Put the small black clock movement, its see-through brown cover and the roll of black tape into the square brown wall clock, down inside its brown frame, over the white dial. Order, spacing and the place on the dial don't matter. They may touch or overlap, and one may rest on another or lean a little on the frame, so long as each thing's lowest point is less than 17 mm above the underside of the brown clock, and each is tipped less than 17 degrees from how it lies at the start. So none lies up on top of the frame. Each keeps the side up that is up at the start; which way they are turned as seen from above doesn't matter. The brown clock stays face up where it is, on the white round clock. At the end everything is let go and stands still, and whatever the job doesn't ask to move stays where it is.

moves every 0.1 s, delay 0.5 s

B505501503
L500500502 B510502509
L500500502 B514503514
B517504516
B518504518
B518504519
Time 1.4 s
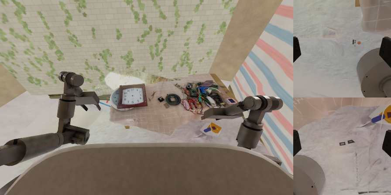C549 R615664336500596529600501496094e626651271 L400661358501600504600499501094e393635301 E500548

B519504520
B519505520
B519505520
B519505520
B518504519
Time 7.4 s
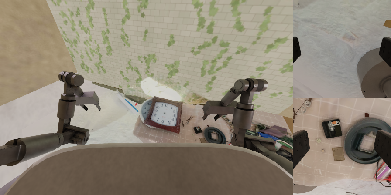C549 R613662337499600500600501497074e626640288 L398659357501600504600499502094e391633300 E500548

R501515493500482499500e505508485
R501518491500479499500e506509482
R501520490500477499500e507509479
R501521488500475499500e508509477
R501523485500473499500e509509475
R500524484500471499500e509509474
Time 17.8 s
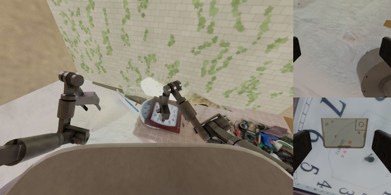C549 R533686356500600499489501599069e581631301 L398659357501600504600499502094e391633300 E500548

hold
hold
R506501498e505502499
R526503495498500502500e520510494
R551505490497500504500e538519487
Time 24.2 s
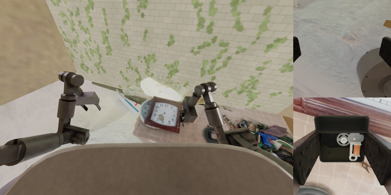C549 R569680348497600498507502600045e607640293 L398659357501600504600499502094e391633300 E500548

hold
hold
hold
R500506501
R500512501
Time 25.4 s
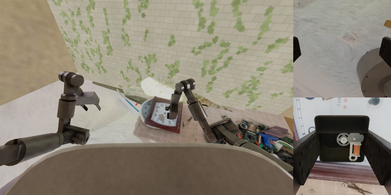C549 R549682355499600500519501598045e591635299 L398659357501600504600499502094e391633300 E500548

R500504500
R500503500500500499521
R500501500500500499521
R500499500500500500515
hold
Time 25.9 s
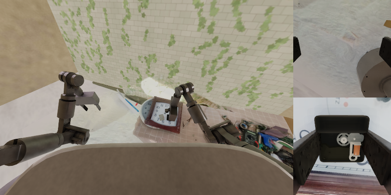C549 R549689355499600500519500598045e592637296 L398659357501600504600499502094e391633300 E500548

hold
hold
R499492500
R500483500
R501474500
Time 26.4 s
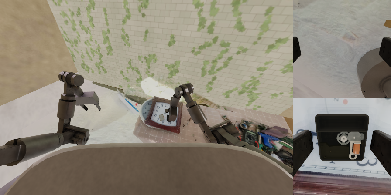C549 R550690355500600500519500598065e592637296 L398659357501600504600499502094e391633300 E500548

R502468500
R510465500
R518466499
R512481500
R503496500
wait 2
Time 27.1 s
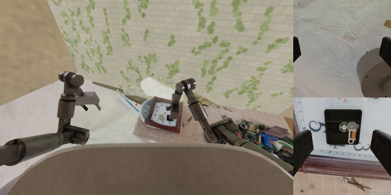C549 R551679354501600500518500598065e592635300 L398659357501600504600499502094e391633300 E500548

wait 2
R508503502499502500500e505501499
R532512508498507501500e520504498
R565523514496512501500e540507494
R597531515495518501500e557507490
R623534512495523502500e570506484
R642532503496525501500e577502477
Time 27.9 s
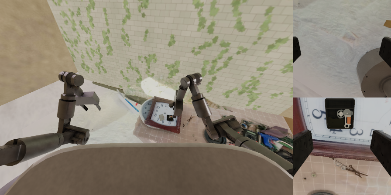C549 R555671354500600500520500598065e596633302 L398659357501600504600499502094e391633300 E500548

R658524492498526499500e583497471
R660514481500526499500e581491466
R657504470502525497500e576485463
R644494464503523496500e567481462
R621487464503519496500e555479467
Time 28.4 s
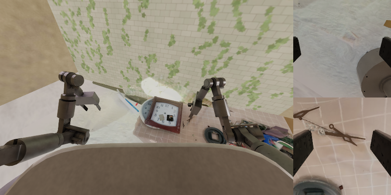C549 R601685361496600493547508588065e621635297 L398659357501600504600499502094e391633300 E500548

R592484469503514496500e541481473
R553488480502508498500e523489483
R521495492e509496493
R503499499
hold
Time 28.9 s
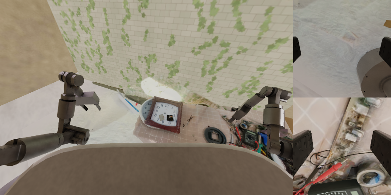C549 R681688348498600497581503558065e658629280 L398659358501600504600499502094e391633300 E500548

hold
hold
hold
R500506500
R501512499
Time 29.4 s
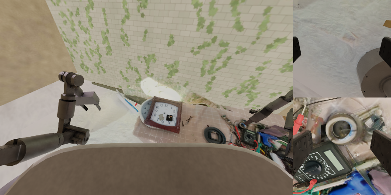C549 R700684341500600500587500550065e668624274 L398659357501600504600499502094e391633300 E500548

R500515499
R500514499500500499500
R500514499
R500515499
R500510499
R500509500
R501512500
R500514500
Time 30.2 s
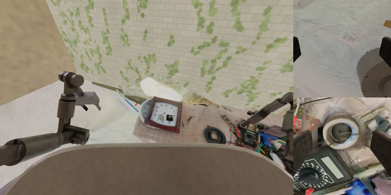C549 R700690341500600501587500550065e667626273 L398659357501600504600499502094e391633300 E500548

R499513500
R500508500
R500505500
R500503500501500500460
R500501500501500500460
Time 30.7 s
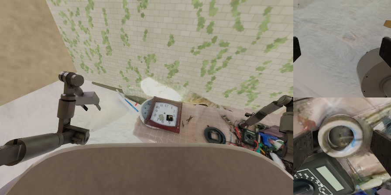C549 R700697341500600501587500550065e666627272 L398659357501600504600499502094e391633300 E500548

R500500499500500500460
R500500500500500500460
R500500500500500500460
R500492500
R500483500
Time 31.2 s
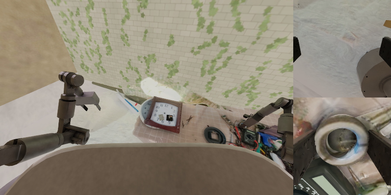C549 R700700341500600501587499550053e666628272 L398659357501600504600499502094e391633300 E500548

R500470500
R501460500
R501458500
R500458500
R500477500
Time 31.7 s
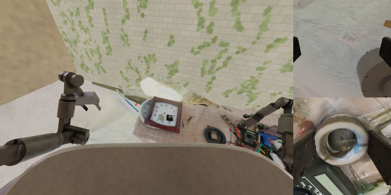C549 R700699341500600500586500550053e666628272 L398659357501600504600499502094e391633300 E500548

R500494500
hold
hold
hold
R493503504e497501504
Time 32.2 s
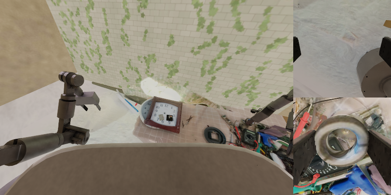C549 R700679341500600500586499551053e669624273 L398659357501600504600499502094e391633300 E500548

R472509513499500502490e487506512
R444516526498501504490e474510523
R418519537497501505490e461513532
R394517544496500505490e449513540
R378511545497500504490e440511542
R366503543498499502490e432507542
R361493537e426500541
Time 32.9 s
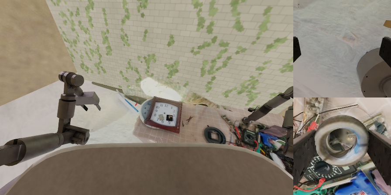C549 R692681344499600499587501549053e665625277 L398659357501600504600499502094e391633300 E500548

R362483529500498499490e424494538
R365477521501497498490e424488533
R377471513502497497490e428484527
R394470505504497496490e436483519
R413473499504498497490e447485512
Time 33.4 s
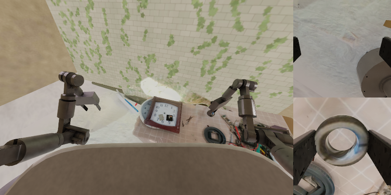C549 R631687366492599494588510547053e636630297 L398659357501600504600499502094e391633300 E500548

R436478497504499498490e460487507
R463487498503499498490e477492504
R486495499e491496502
R498499500
hold
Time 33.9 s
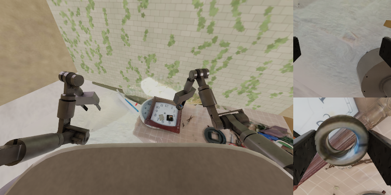C549 R567674374497600497587504549053e600624311 L398659357501600504600499502094e391633300 E500548

hold
hold
R500506500
R500512500
R500514500
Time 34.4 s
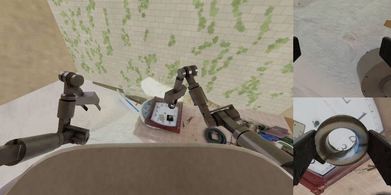C549 R553669373500600500586500550053e590621313 L398659357501600504600499502094e391633300 E500548

R500514500
R500514500
R501514500
R500509500
R500508500e494503496
R500512500e494504494
R499515499
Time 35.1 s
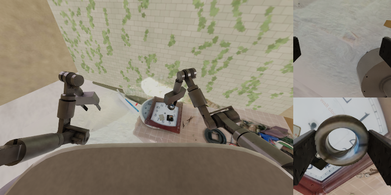C549 R553675373500600500587500550053e590623311 L398659357501600504600499502094e391633300 E500548

R500514500499499501490
R500514500
R500514500
R500508500
R500504500
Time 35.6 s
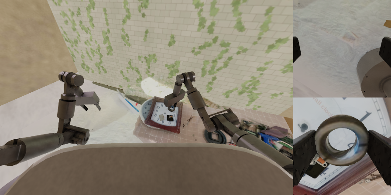C549 R554682373501600500587499550053e590625309 L398659357501600504600499502094e391633300 E500548

R500504500
R500502500500500500518
R500500500500500500518
R500500500500500500511
hold
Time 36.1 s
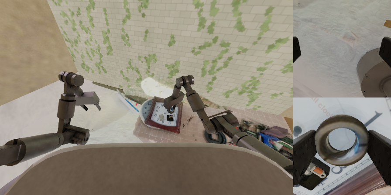C549 R554688373500600499586501550053e590627308 L398659357501600504600499502094e391633300 E500548

hold
hold
R500492500
R500483500
R500472500500500500524e494493505
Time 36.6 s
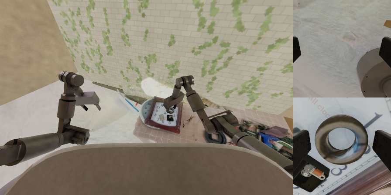C549 R554688373499600499587501550070e589626308 L398659357501600504600499502094e391633300 E500548

R500463500500500500524e493490507
R501461498500500500507
R502460496
R504461491
R505460486
R503477491
R501494499
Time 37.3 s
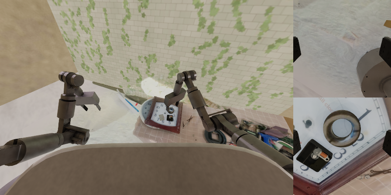C549 R555676372500600499586501550094e588624310 L398659357501600504600499502094e391633300 E500548

hold
hold
hold
hold
hold
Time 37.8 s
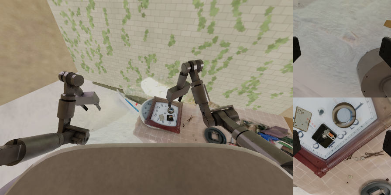C549 R555658369500600499586501551094e588620313 L398659357501600504600499502094e391633300 E500548

hold
hold
hold
hold
hold
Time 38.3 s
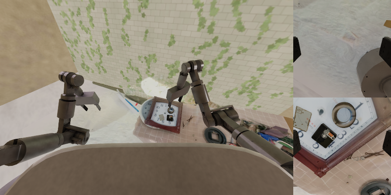C549 R556658369500600499586501551094e588620313 L398659357501600504600499502094e391633300 E500548

hold
hold
hold
hold
hold
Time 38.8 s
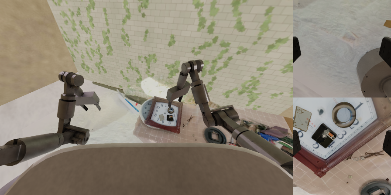C549 R556658369500600499586501551094e588620313 L398659357501600504600499502094e391633300 E500548

done
